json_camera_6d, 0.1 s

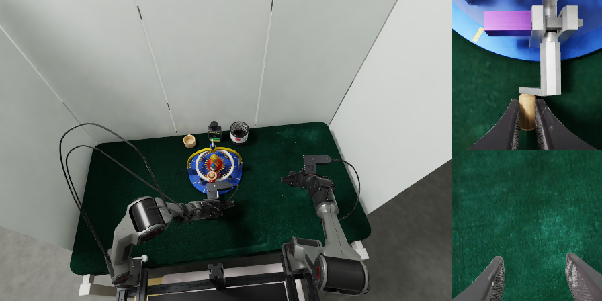R 282 99 958, 1 -5 100, 100 -1 -1, 51. L -48 227 1063, -2 12 99, 100 -9 3, 12. Camera 1051, -1 -53 -85
{"right": {"position": [0.282, 0.099, 0.958], "rotation": [-0.013, -0.999, -0.045, 1.000, -0.013, -0.006], "gripper": 0.051}, "left": {"position": [-0.048, 0.227, 1.063], "rotation": [-0.093, -0.989, 0.115, 0.995, -0.090, 0.033], "gripper": 0.012}}

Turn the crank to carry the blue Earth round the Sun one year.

{"right": {"position": [0.282, 0.099, 0.958], "rotation": [-0.013, -0.999, -0.045, 1.000, -0.013, -0.006], "gripper": 0.052}, "left": {"position": [-0.057, 0.222, 1.054], "rotation": [-0.096, -0.989, 0.111, 0.995, -0.091, 0.045], "gripper": 0.006}}
